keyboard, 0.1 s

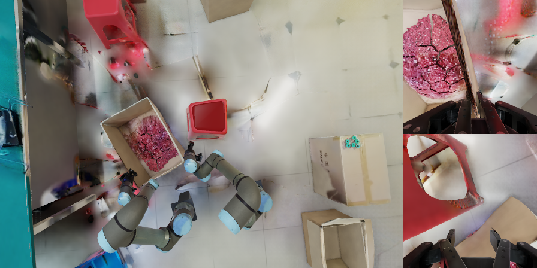R -22 1431 -39, -5 93 36, -27 33 -90, 64. L -481 1492 -224, -18 87 47, -94 -2 -34, 12. Camera 1799, 5 100 4, 100 -5 0

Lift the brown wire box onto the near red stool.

R> a21 r15 w6 k1 e3 j1 L> x12
